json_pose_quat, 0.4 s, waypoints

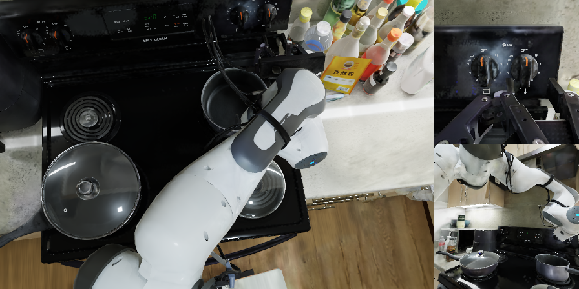R 675 -457 255, 96 -12 -27, -13 -99 -1, 42. Camera 249 -195 1044, 25 -7 -96, -27 -96 0
{"arm": {"position": [0.675, -0.457, 0.255], "rotation": [0.035, 0.793, -0.056, 0.605], "gripper": 0.042}}

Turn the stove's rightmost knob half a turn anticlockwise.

{"arm": {"position": [0.678, -0.465, 0.236], "rotation": [0.048, 0.796, -0.059, 0.600]}}
